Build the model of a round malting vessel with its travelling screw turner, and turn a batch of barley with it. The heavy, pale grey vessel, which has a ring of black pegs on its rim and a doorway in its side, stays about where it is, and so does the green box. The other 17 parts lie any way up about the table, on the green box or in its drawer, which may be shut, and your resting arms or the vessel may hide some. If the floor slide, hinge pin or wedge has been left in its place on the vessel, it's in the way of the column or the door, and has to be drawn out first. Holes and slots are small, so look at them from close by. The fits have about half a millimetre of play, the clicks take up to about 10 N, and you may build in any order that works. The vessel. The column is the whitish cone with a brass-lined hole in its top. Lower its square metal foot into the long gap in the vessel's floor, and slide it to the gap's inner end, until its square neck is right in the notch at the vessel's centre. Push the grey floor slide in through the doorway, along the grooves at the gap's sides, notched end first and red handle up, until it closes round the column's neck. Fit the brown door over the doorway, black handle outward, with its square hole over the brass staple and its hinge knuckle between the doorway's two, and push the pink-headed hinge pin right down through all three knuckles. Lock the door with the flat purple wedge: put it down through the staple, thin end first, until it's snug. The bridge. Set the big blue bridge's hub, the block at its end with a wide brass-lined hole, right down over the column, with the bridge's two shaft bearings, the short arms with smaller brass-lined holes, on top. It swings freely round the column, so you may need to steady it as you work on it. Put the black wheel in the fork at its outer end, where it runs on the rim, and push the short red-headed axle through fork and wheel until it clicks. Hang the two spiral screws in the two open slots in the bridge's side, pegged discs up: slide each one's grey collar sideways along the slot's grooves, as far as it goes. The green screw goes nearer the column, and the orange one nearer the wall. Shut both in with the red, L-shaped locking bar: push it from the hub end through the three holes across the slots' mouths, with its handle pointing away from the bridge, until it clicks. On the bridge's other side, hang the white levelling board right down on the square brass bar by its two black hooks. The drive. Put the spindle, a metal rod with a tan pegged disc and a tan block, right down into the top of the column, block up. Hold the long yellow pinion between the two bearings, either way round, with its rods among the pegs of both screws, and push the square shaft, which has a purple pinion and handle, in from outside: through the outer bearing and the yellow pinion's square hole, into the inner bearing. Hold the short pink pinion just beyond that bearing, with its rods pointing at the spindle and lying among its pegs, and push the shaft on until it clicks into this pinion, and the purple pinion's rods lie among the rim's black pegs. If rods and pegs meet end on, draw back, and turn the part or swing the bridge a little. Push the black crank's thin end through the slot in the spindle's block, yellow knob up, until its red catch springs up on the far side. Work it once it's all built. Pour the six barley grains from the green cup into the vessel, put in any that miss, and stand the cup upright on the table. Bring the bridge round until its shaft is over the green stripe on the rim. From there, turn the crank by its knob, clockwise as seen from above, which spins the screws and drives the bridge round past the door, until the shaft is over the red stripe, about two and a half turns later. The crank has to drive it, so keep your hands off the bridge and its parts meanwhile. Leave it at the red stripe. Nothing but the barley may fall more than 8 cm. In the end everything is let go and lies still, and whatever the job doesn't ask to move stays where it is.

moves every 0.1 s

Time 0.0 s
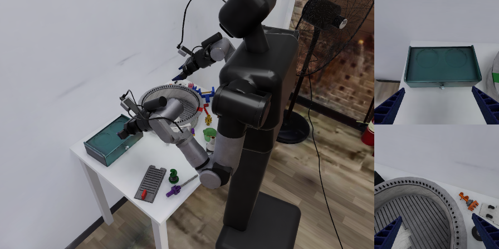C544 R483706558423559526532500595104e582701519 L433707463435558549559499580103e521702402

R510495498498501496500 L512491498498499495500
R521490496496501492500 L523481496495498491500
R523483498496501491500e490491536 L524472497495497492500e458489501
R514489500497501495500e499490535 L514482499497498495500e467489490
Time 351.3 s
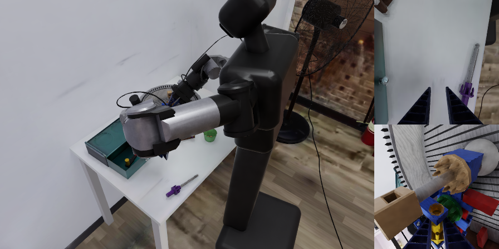C544 R473731518428567480568573496018e588685553 L474735440527596512581484444026e469631381

L507515465495509506500
L506508480498505503500
L506508480498505502500
L505512472496508505500
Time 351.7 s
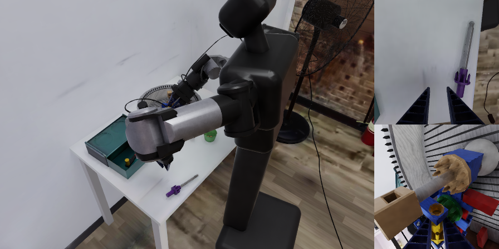C544 R473731518428567480568573496018e588685553 L475740429521598505576487436028e471630377

L508513468495508505500
L507508480498505502500
L505506484498504502506
L502507483498504503506
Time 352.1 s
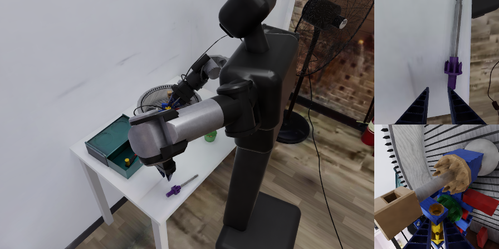C544 R473731518428567480568573496018e588685553 L476744421516599499571488430032e472630374

L505507483498504502500
L504505487498503502500
L503504490498502501500
L502503491499502501500e504504494
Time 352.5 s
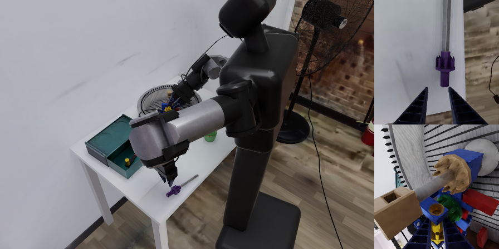C544 R473731518428567480568573496018e588685553 L477746416513599496568488427033e473631373

L502503491e504504493
L502502494499501501500
L501502495499502501500
L502502494
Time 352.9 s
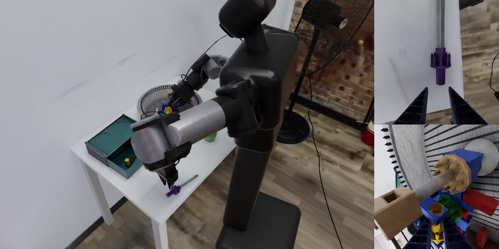C544 R473731518428567480568573496018e588685553 L478747413512599495566488426033e474631371

L502502494499502501500
L501501496
L502501498
hold
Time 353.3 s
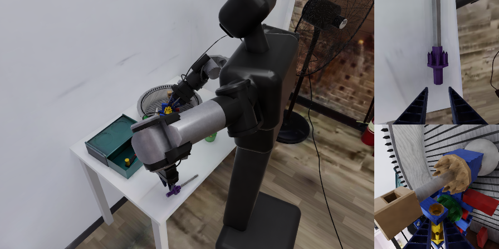C544 R473731518428567480568573496017e588685553 L478747412511599494565488425033e474632371

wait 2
L501509499499499499500
L502515499498499498500
L502513499497499498500
L501511499
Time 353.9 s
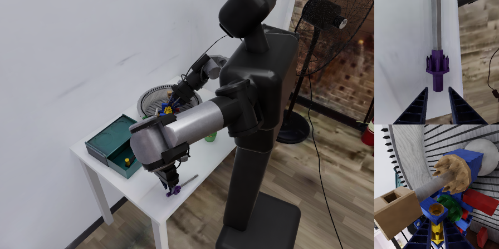C544 R473731518428567480568573496017e588685553 L479751412513599492566485426033e473635373

L501510498
L501509498
L501507499
L501506499
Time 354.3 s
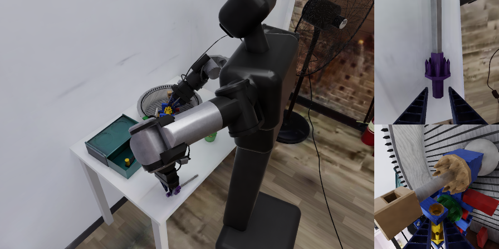C544 R473731518428567480568573496017e588685553 L479755411513599491566485426033e472638375

L501506499
L501506499
L501506499
L500504500e502507498
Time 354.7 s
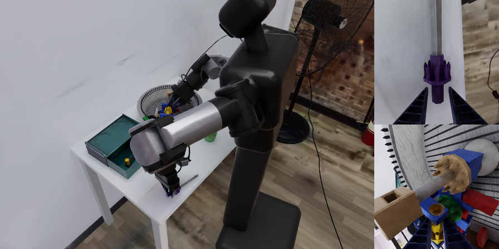C544 R473731518428567480568573496017e588685553 L480757411513599491566484426033e472639375

Le502506498
hold
L499500500500500500467
L499500500499500500467
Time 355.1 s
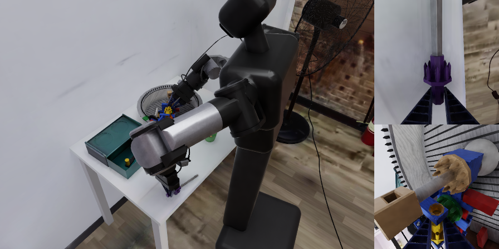C544 R473731518428567480568573496017e588685553 L479758411513599491566484427019e473640374

L500500500499500500482
L500500500500500500485
L500500500500500500485
L500500500500500500485
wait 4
L500487501
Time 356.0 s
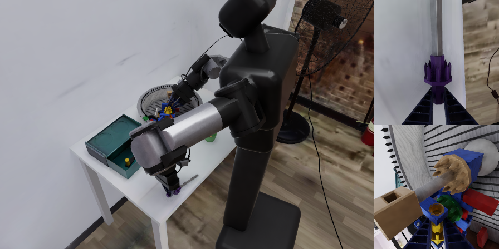C544 R473731518428567480568573496017e588685553 L480757411513599490566484427017e472640374

L500474502500499500490
L495465519502492503490
L493463534503486505490
L492467543505485505490
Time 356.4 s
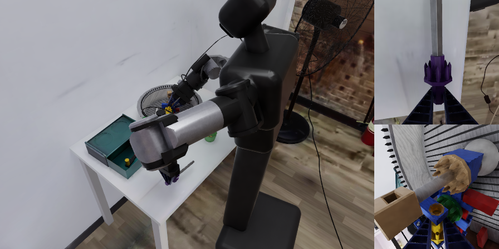C544 R473731518428567480568573496017e588685553 L478744420510599494577488437017e472634374

L491472544505484505490
L492478540504485504490
L493482536504487503490
L495486529503489503490
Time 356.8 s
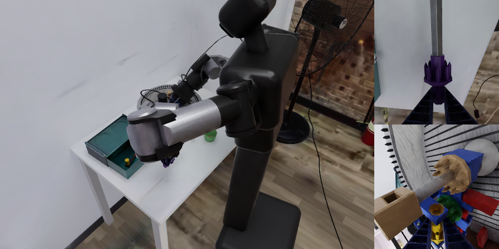C544 R473731518428567480568573496017e588685553 L475735435506600501590495456017e469633380

L494487529504488502490
L494487532504487502490e495507512
L493489529504489502490e495507511
L495492527504489501490
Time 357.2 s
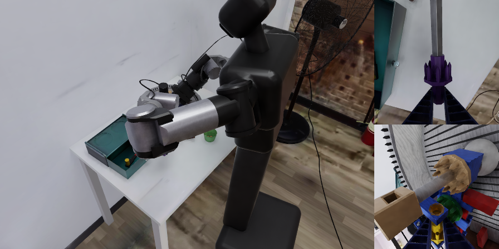C544 R473731518428567480568573496017e588685553 L474731447503600507596500472017e467635385

L494493525503489501490
L495493524503491501490
L496495519503492500490
L497497510501496500490
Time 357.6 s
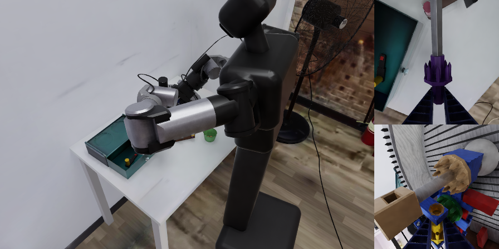C544 R473731518428567480568573496017e588685553 L472729455501599511599501485017e466636389

L498502508501498500490
L498505508501497500490
L498505508501497500490
L499505506501497500490
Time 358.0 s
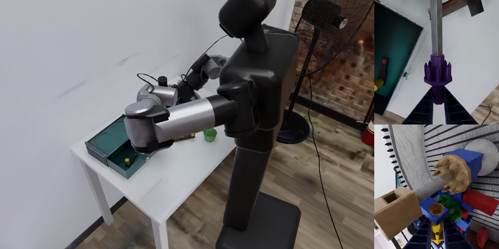C544 R473731518428567480568573496017e588685553 L471730458500599513599501488017e465637391

L500505505
L500504504501498500490
L499504505501497500490
L499504505
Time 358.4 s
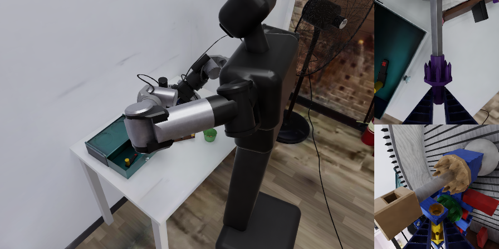C544 R473731518428567480568573496017e588685553 L471732460500599514600501492017e465639392

L500503503
hold
hold
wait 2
L499501502500499501490
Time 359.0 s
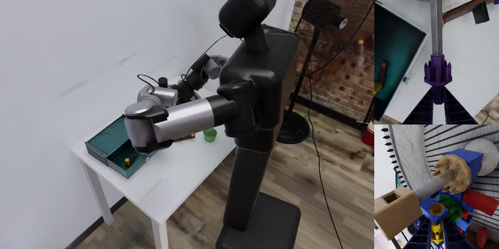C544 R473731518428567480568573496017e588685553 L471732461500599514600501492017e465639393

L499501503499499501490
hold
hold
hold
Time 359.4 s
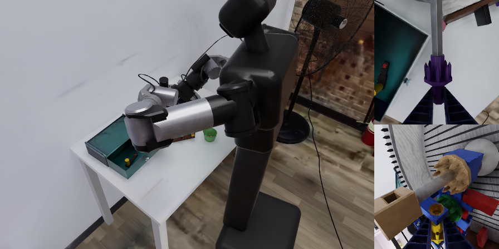C544 R473731518428567480568573496017e588685553 L471733461499599513600502493017e465640394

hold
L500499501
L501499502
L501499505
L500499507
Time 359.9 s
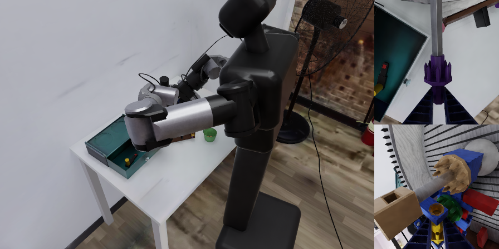C544 R473731518428567480568573496017e588685553 L471732462499599513600502493017e464640396

L500500508
L500500508
L500499506
L500499506
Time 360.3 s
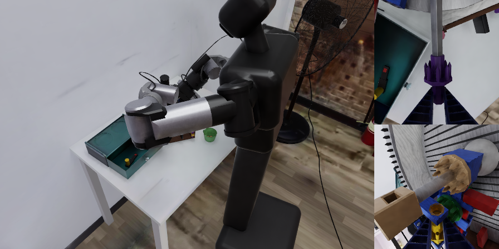C544 R473731518428567480568573496017e588685553 L471733465499599513600502493017e464641398

L500499507
L500499507
L500499504
L500499502
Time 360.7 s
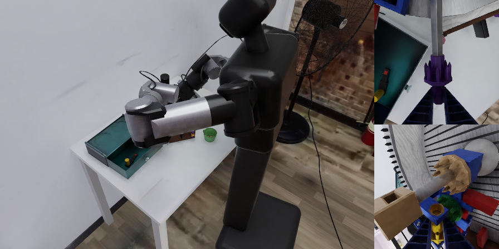C544 R473731518428567480568573496017e588685553 L471733466499599513600502493017e464641400

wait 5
L501499508
L501500514
L501500516
L501500515
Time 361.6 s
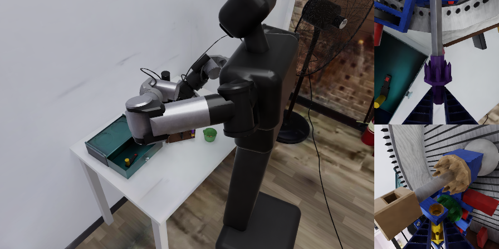C544 R473731518428567480568573496017e588685553 L472732471499599513600502493017e463642404

L500500514
L500500512
L500500509
L500500505
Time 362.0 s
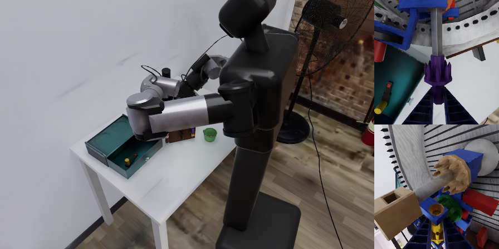C544 R473731518428567480569573496017e588685553 L472732476499599513600502493017e463643409

L500500504
L501500505
L501500507
L501500508
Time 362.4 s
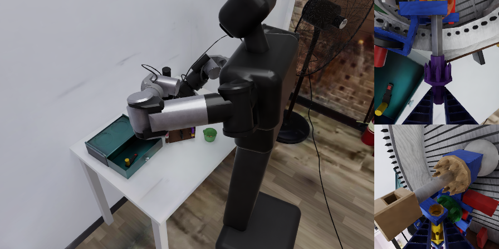C544 R473731518428567481568573496017e588685553 L472732478499599513600502493017e463643411

L501500508
L501500505
hold
hold
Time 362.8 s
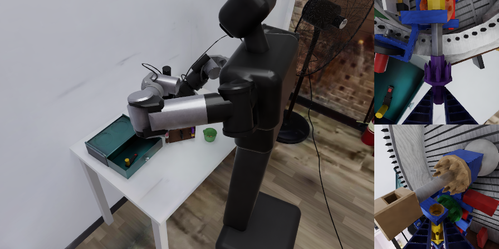C544 R473731518428567481568573496017e588685553 L472732480499599513600502493017e463644412

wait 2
L500500503
L500500506
L500500506
L500499505
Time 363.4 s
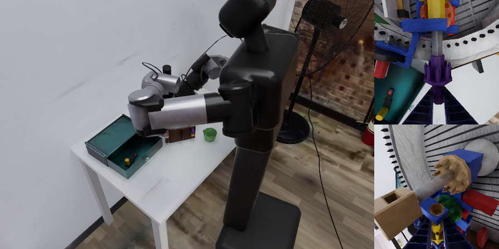C544 R473731518428567480568573496017e588685553 L472732482499599513600502493017e463644414

L500499506
L500499507
L500499506
L500500503
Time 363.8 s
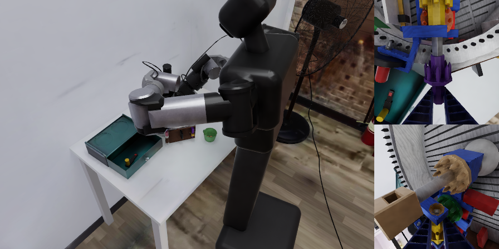C544 R473731518428567480568573496017e588685553 L473732483499599512600502493017e464644416

L500500502
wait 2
R500500500500500500514
R500500500500500500509
R500500500500500500506
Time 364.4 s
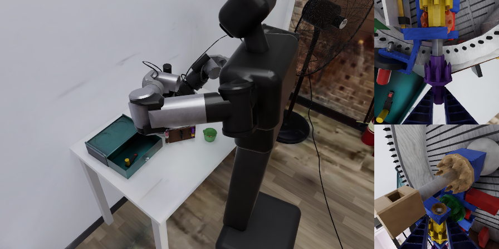C544 R473730518428566480568573496026e588685553 L473732484499599513600502493017e464644416

R502502501
R502502501
R501502501
R501502501
R501502501
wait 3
R510493503
R520484506501500499500
R525480511501501495500
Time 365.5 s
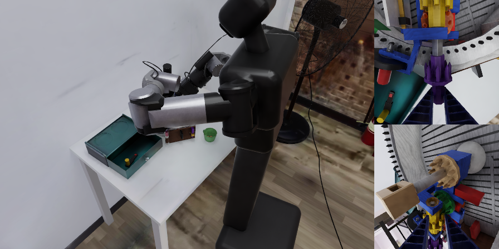C544 R480728520430569481571570495025e592682555 L473732484499599513600502493017e464644416

R525479514501502493500
R521478515502501494500
R523486515502501493507
R525492518503502491507e507486509
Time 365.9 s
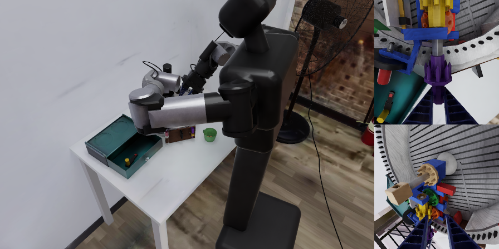C544 R491724526440579484580560495030e595674561 L473732484499599513600502493017e464644416

R527495519503503490500e507487508
R513494511501502495500
R513498511502501495507
R522502515502502492507
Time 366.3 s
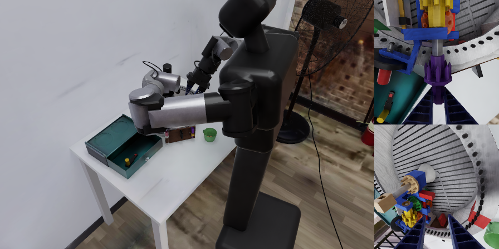C544 R501724532451586488587549493036e598670564 L473732484499599513600502493017e464644416

R526502519502502490500
R515500512501501494500
R514502513502502495505
R522507515502503492505e507495501
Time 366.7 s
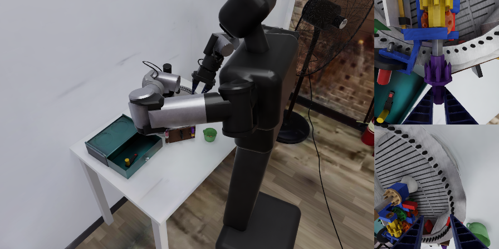C544 R511727538462592491592537491041e600665566 L473732484499599513600502493017e464644416

R526508518502503490500e507494501
R514503511501501495500
R513505512502501495500
R520510515502503492500
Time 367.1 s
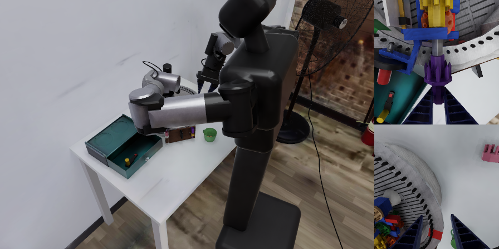C544 R520730544473596494596526489042e602663567 L473732484499599513600502493017e464644416

R526513518502503491500
R515508510501501495500
R514509510501502495507
R519514513502502493507
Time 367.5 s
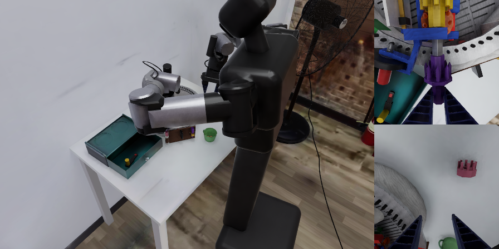C544 R529736549484599496598515486047e604661567 L473732484499599513600502493017e464644416

R522517515502502492500
R513511510501501495500
R509510508501501496500e500506497
R508512507501501497500e500507496
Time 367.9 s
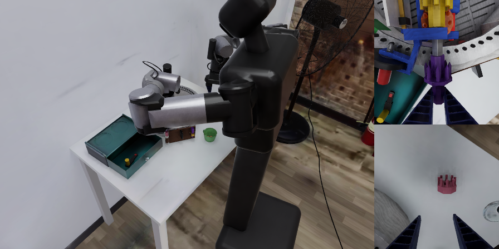C544 R537741553493600498599506484049e605661566 L473732484499599513600502493017e464644416

R506511505501501498500
R504509504501501498500
R502507503
R500505503500500500500
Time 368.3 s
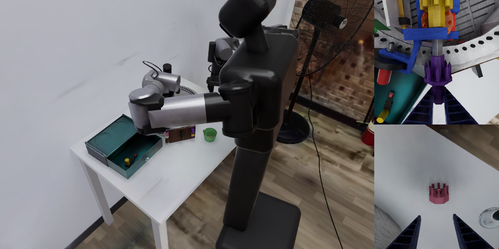C544 R540745555497600499598502483049e605662566 L473732484499599513600502493017e464644416

R499504502
R499503501500500500500
R499503501
R499503502501500500500
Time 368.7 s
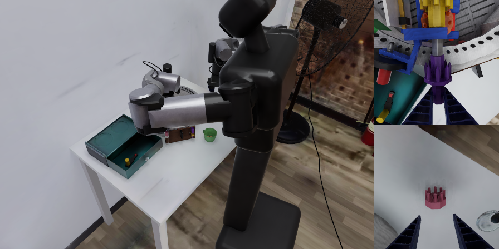C544 R541747556499600499598501482049e606663565 L473732484499599513600502493017e464644416

R499504502
R497502500
R496500500
R495499499
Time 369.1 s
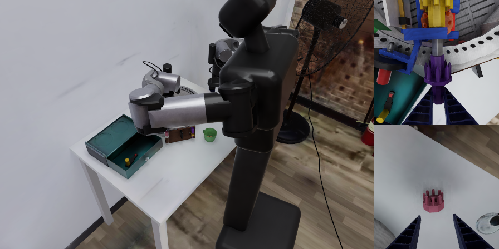C544 R542748557500600500598500482049e606663565 L473732484499599513600502493017e464644416

R495499499
R495499500
R495499500
R496499499
R497499500
hold
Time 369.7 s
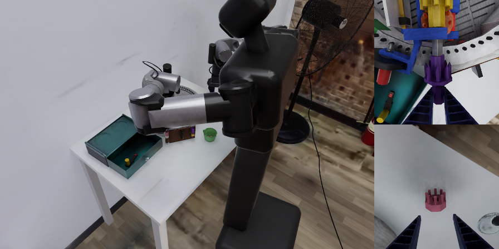C544 R541748556499600500598501482049e606663565 L473732484499599513600502493017e464644416

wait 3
R499508500500500499500
R499515500
R501514499
R501512500
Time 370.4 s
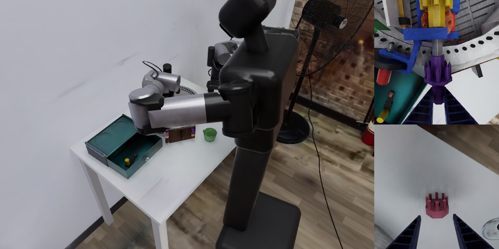C544 R541753557499600500598501482049e604666564 L473732484499599513600502493017e464644416

R500511500
R501510500
R501507500
R501506500
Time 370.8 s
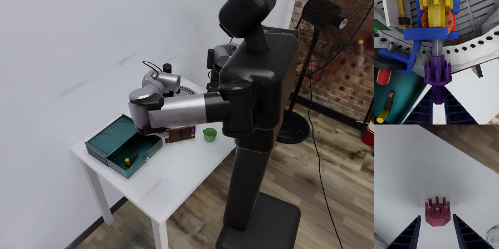C544 R541756557499600500598501482049e604667563 L473732484499599513600502493017e464644416

R501506500
R501507500
R501507499
R501505499
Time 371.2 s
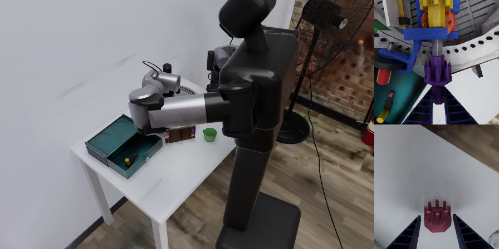C544 R541758557499600500598501482049e604669563 L473732484499599513600502493017e464644416

R500502500
hold
R501500500499501500460
R501501500499501500460
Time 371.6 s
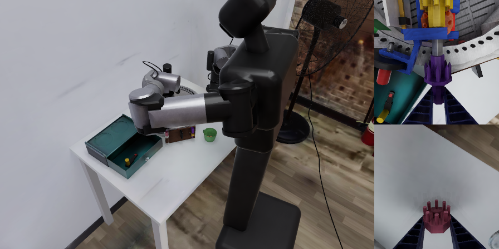C544 R540758556499600499598501482036e604669563 L473732484499599513600502493017e464644416

R501501500500500500466
R501500500500500500466
R502500500500500500466
hold
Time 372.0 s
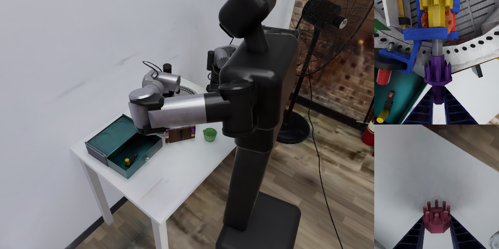C544 R540758557499600499598501482036e604668563 L473732484499599513600502493017e464644416

hold
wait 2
R500489500
R500477500
R489464497501499503490
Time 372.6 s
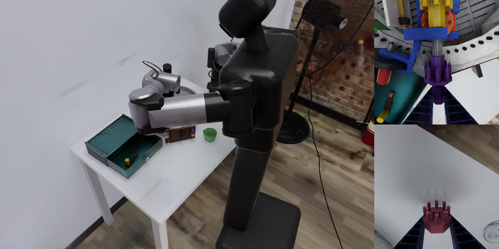C544 R541752556499600499598500482036e604666564 L473732484499599513600502493017e464644416

R482457492501498506490
R474454488502496509490
R471455487502496511490
R465460482502496513490e495503500
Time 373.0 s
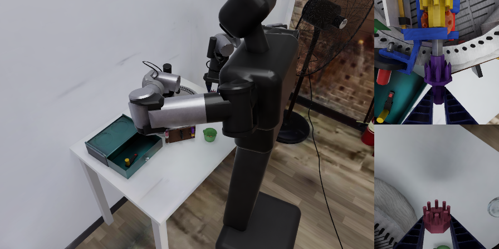C544 R531735551487599501598513486036e604661567 L473732484499599513600502493017e464644416

R462464480503496515490e491510498
R462472479502496515490
R467479482501497513490
R469482483501497512490
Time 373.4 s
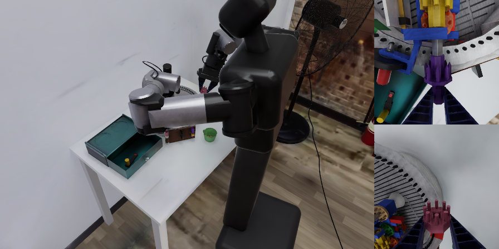C544 R518725543469595503595531490036e601665566 L473732484499599513600502493017e464644416

R469486482501497513490
R468489480501498514490
R472491481500499512490
R471494481500498513490
